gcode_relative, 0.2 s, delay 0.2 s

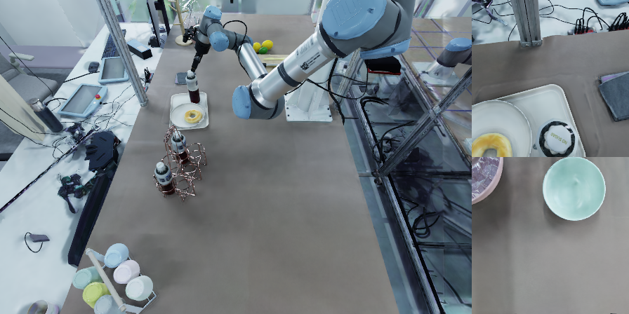R 476 -883 238, -1 -9 -100, -5 -99 9, 87. L 644 -35 246, 42 -6 -90, -14 -99 0, 72. Camera 382 1117 1027, 2 -58 -81, -100 -3 0

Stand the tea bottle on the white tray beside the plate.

T2 G91 G1 X-1.1 Y0.2 Z1.1 A0.0 B0.0 C0.0 S87.6
